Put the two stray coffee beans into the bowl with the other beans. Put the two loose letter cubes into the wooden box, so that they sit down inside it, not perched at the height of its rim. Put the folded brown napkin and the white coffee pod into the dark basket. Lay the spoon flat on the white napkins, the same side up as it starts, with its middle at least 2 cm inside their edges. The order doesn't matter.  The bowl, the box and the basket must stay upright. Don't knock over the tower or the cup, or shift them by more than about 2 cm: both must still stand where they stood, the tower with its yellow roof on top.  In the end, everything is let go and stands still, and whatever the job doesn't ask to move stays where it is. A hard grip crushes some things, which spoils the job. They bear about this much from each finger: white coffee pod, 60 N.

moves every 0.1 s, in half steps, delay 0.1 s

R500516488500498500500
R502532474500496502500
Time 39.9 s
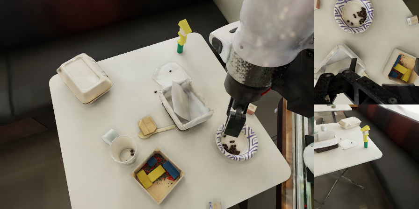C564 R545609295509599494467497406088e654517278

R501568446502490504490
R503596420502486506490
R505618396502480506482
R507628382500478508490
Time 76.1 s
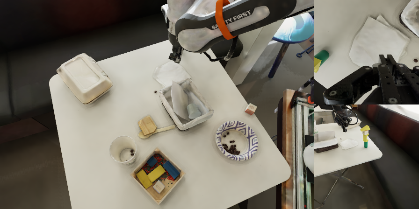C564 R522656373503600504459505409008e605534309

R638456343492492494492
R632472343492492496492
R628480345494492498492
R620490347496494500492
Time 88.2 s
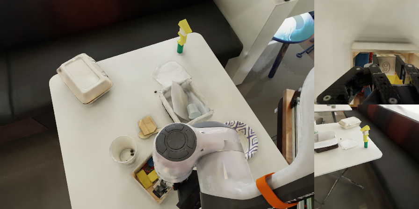C564 R511671263503600492433496426029e600531284

R488500516506506502490
R488488514508504504490
R490482514508504504490
R494484514508504504490
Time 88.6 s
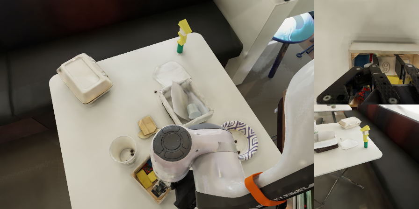C564 R511674264503600491433496426029e597533285

R494484514508504502490
R498490512506504502490
R500496508
R504504506
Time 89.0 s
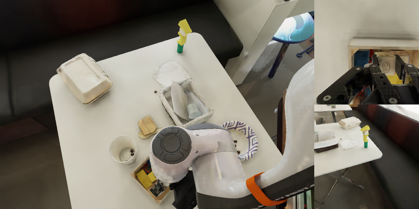C564 R510674265502600494432497426029e597533285

R504512504
R504516504
R504520502
R504518502
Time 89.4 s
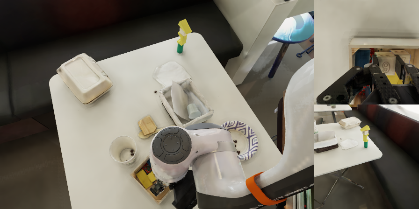C564 R509674265502600494432497427029e597533285

R504514500
R504510500500502500514
R504506500500502500508
R502504500500502500508
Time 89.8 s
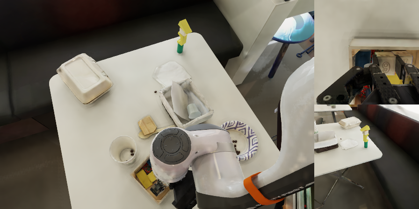C564 R510676265502600494432497427032e596534285

R502504500
R502504500
R504504500
R504504500
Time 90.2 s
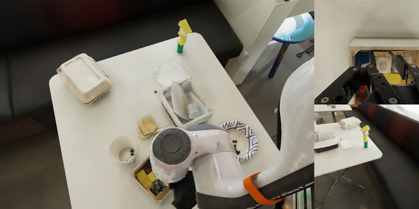C564 R510676265502600494431497427037e596534285

hold
hold
hold
hold
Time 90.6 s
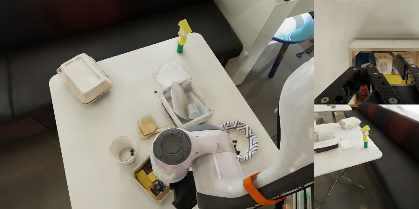C564 R510676265502600494431497427037e596534285

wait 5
R504486502
R506474502
R506452504
R508434504
R506414536502506498511
R507400566502510496511
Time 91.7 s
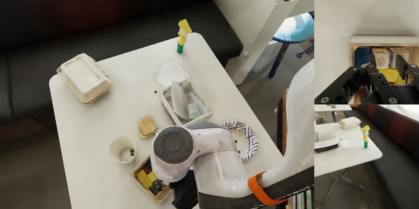C564 R509672266500600495431497427038e599532285

R497410610502518496523
R489424642500524496515
R474446656498526496530
R458464658498526494521
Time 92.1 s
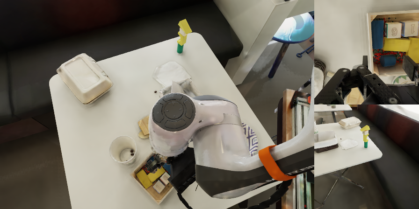C564 R507660283499600499424499434062e605528287

R439484651496526494516
R423502645496524494507
R415540623496520494500
R411572603496518494500
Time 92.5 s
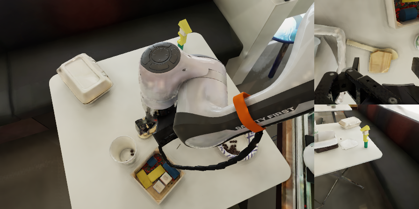C564 R500655308499600502415500447082e603530292

R429596565494512494500
R444608537494508494500
R460592514494506496500
R468568504
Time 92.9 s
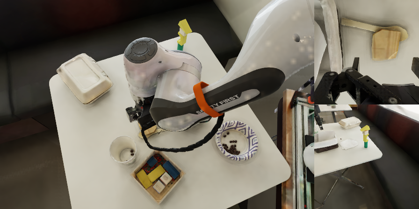C564 R492668319501600502412502453082e592540297

R476538502
R480514500
R482502500
R484498500
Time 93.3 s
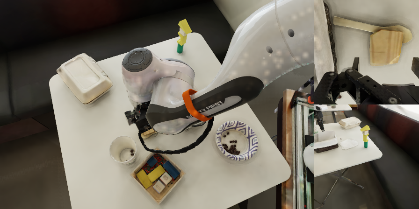C564 R491674320501600501411502454082e588544298

R488500500
R490502498
R492504498
R494504498
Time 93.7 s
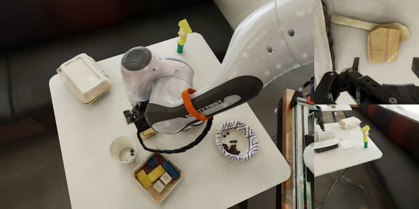C564 R490674320500600501411501454082e587545299

R498504496
R500502496
R502498496
R502496496
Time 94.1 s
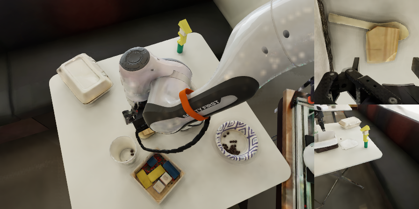C564 R489675320501600501411501454082e587546299

R502496498
R502498498
hold
hold
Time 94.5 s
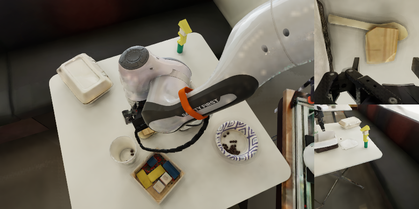C564 R489674320501600500411501455082e587546299

hold
hold
hold
hold
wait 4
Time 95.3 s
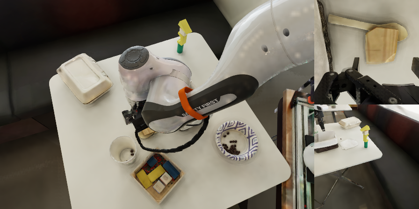C564 R489674320501600500411501454082e587546299

hold
R500514500502498500500
R496532502
R496550502
R494564502502498500500
R490562504
R486556506
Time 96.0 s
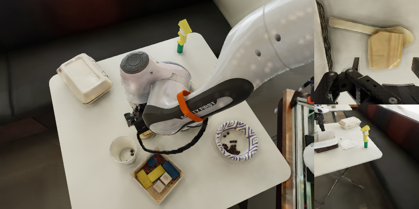C564 R490680319503600499411502454082e585548300

R484542506
R486532506504498504500
R486520508504498504500
R484512508504498504500
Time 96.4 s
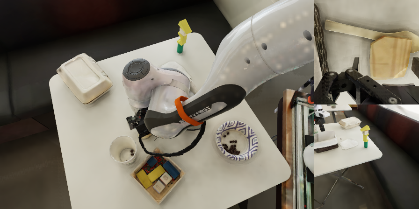C564 R491686319504600498412502453082e583551300

R482508508504498504500
R482508508504498504500
R484508508504500504500
R484508508504500504500
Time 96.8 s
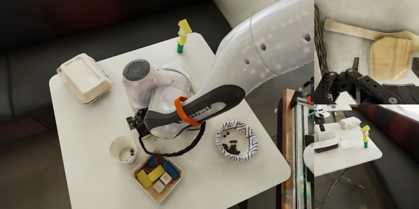C564 R491686319504600498412502453082e583551300

R486508508504500504460
R490508506504500502460
R494504506504500502460
R498502504504498500460
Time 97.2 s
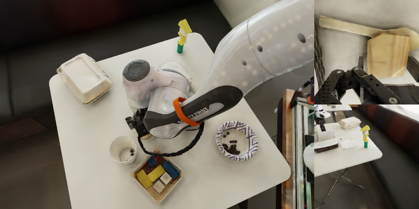C564 R489687319502600499412501453064e582552301

R500498502504498500460
R502498500502500500460
R502498500502500500460
R504498502502502500460
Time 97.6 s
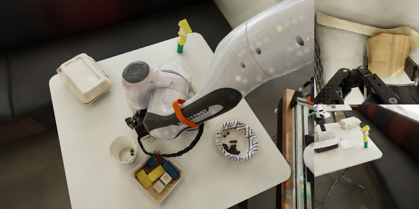C564 R489687320502600500412501452057e582552300

R504498502
hold
hold
R504498498
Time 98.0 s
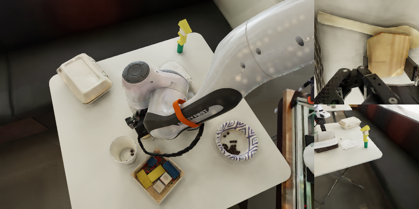C564 R489687320501600501412502452057e582552300

R504498498
R504498498
R504498498
R504498498
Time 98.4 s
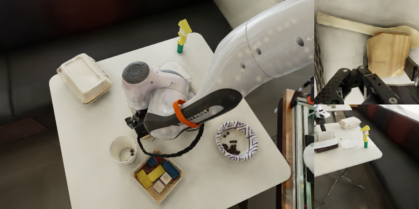C564 R489687320502600501412502453057e582552300

R504498498
R504498498
R504498498
R504498498
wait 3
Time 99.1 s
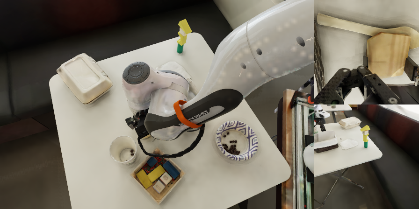C564 R489687320502600501412502453057e582552300

hold
hold
hold
hold
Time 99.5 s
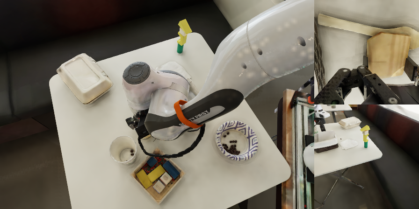C564 R489687319502600501412502453057e582552300

hold
hold
hold
hold
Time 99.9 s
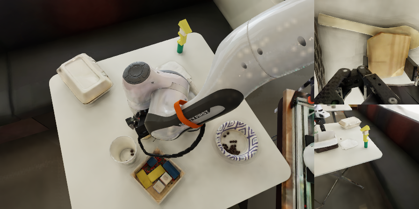C564 R489687319502600501412502453057e582552300

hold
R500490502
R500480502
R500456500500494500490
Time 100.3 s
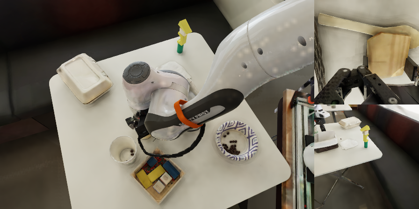C564 R489686320501600501412502453057e582551300

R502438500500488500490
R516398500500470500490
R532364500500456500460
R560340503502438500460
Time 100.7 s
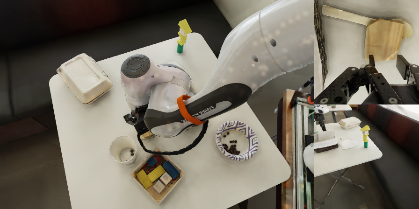C564 R487677321499600503415500448037e586547299

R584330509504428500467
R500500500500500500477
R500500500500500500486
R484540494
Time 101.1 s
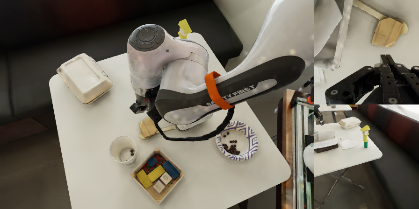C564 R492657322495600505427500432002e597535297

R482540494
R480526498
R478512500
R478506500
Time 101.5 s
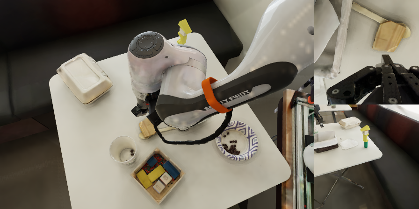C564 R493662322497600505426501433000e595536297

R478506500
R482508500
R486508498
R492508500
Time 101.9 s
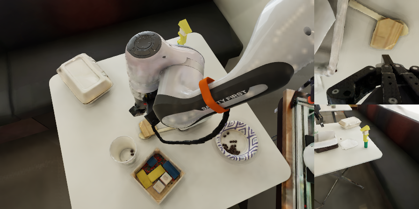C564 R491662322496600505426500433000e595537298

hold
hold
R504496500
R506494500
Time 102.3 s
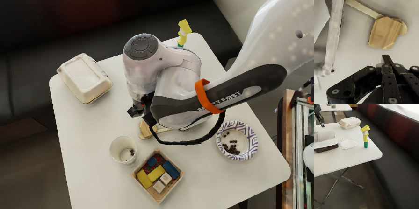C564 R489663322496600505426500433000e593539298

R506496500
R508496500
R508496500
R506496500
R506496498
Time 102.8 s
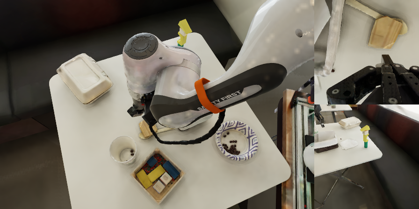C564 R490663322496600505426500433000e593539298

R504496498
R504496498
R504496500
R504498500
R504498500
hold
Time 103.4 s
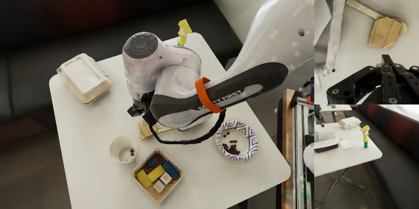C564 R490662322496600505426500433000e594538298

R504502500
R504502500
R498522494496516498540
R490540490492532496540
R480566484486554492540
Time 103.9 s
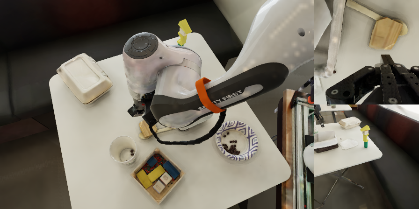C564 R491663321497600504424501436007e593539298

R468588478482568490540
R462586482484552492540
R462578488490532496540
R466554492494516498540
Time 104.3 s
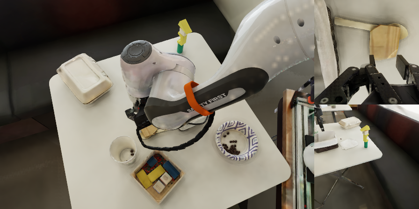C564 R491672319502600498409501458043e589543300

R470532494496508500534
R470514496496506502525
R474508496498504502516
R476508496498504502507
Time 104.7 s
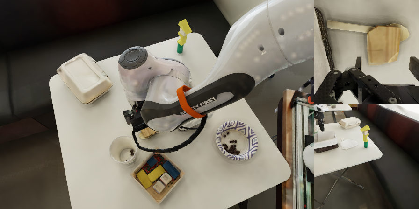C564 R490676319503600497408502461079e586547300

R478510496
R482512496
R488510496
R494508500
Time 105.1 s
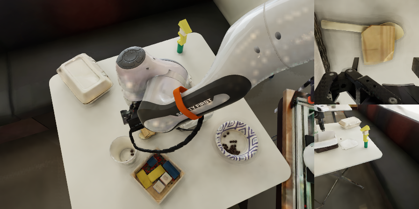C564 R487677319502600497407501463083e585548300

hold
hold
R502496502
R502496500
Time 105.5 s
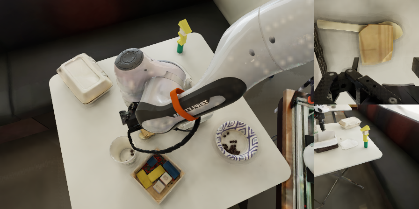C564 R486678319502600497407501463083e584549299

R502496498
R504498498
R504498498
R504498498
R504498498
R504498498
R504498498
R504498498
R504498498
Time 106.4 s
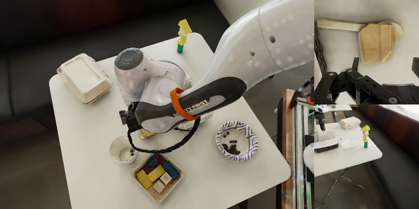C564 R486678319502600497407501463083e584549299

R504498498
R504498498
R504498498
R510508498502494502500
R514518498504488504500
R514532498504488504500
R510542500506490506500
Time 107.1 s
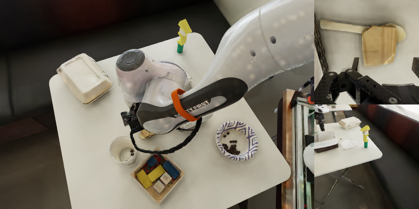C564 R488679318503600496408501460083e584549299

R504542502506494504500
R496542504506496504500
R494538506506498504500
R492534506506498504500
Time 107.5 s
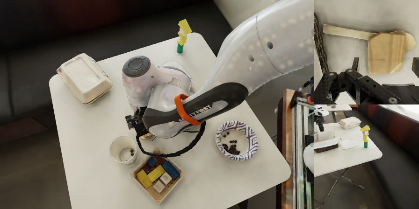C564 R491683317503600496409501458083e584549299

R492528508506498504500
R488522508506498504500
R486516510506498506500
R486514510506498506500
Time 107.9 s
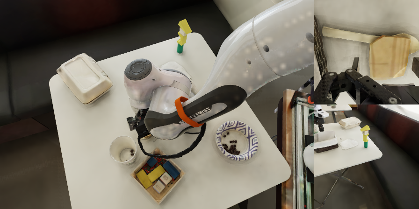C564 R492685317503600496409501458083e583550299

R486514510506498504500
R488514508506498504500
R490512508506498504460
R492510506504498502460
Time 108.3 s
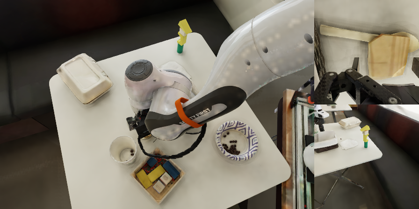C564 R491686317501600497410500457081e583550299

R496506506504500500460
R496502504502502500460
R496498504502502500460
R496500502500502500460
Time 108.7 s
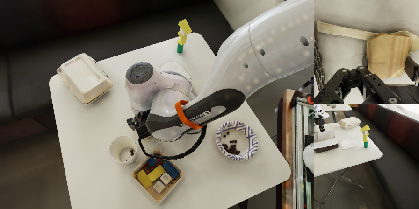C564 R490687318501600499410500456058e583551299

R498500502500502500460
R498500502500502500460
hold
hold
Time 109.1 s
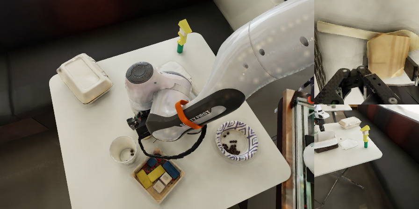C564 R490687318501600499410500457058e583551299

hold
hold
hold
hold
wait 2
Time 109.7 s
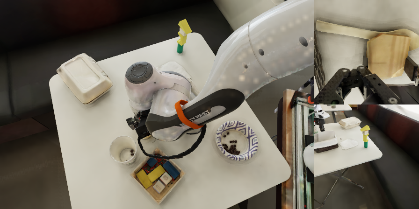C564 R490687318500600499410500457058e582551299

hold
R504488498
R506476498
R506454498500498500490
R508434496500494500490
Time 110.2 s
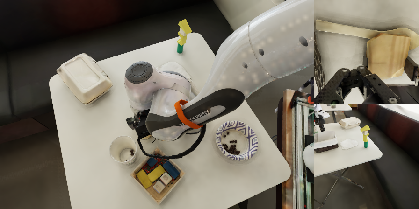C564 R489687318500600499410500457058e583551299

R514388494502476502490
R524350492504456504490
R560320485506432506490
R598306483508414508490
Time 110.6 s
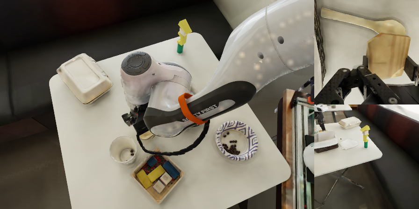C564 R486674319497600502415498447058e588544298

R650338495510402508490
R688374508514396508490
R708444534516396506490
R709496552518398508490
